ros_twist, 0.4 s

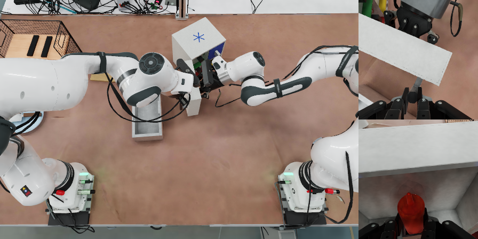R 403 -32 100, -5 75 -66, 100 8 1, 34. L 319 21 207, 16 -25 -96, -82 -57 1, 17. Camera -90 27 1044, 34 0 -94, 0 -100 0

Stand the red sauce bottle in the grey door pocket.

right_twist: {linear: {x: -0.001, y: 0.000, z: -0.003}, angular: {x: 0.00, y: 0.00, z: 0.00}}
right_gripper: {position: 0.000}
left_twist: {linear: {x: 0.000, y: 0.000, z: 0.000}, angular: {x: 0.00, y: 0.00, z: 0.00}}
left_gripper: {position: 0.000}
